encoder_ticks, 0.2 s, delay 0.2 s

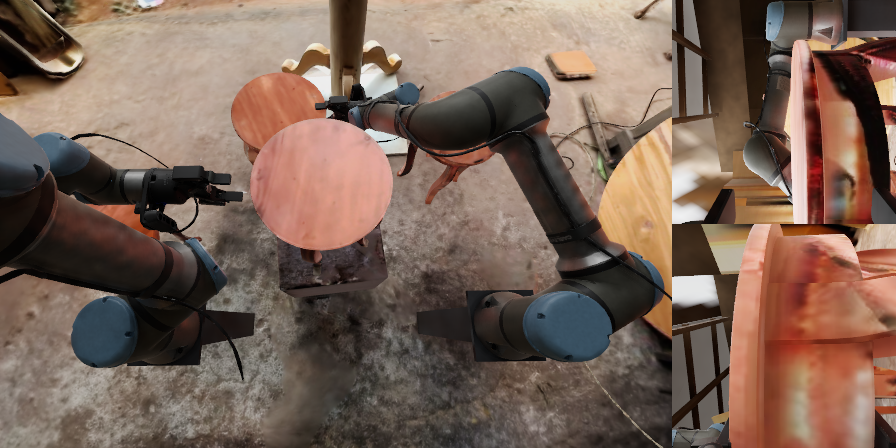R joints -64 -170 -57 -113 199 -71, 671 63 536, -11 99 10, -2 10 -100, 75. L joints -48 -94 -139 -126 42 -90, 281 208 819, -4 -100 -2, 0 2 -100, 87. Camera 16 6 1428, 29 -1 -96, -1 -100 0
1322,115,1401,761,4316,1246,75,1498,974,464,609,2528,1024,87

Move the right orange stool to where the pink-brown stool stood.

1335,84,1437,745,4327,1228,34,1498,974,464,609,2528,1024,88
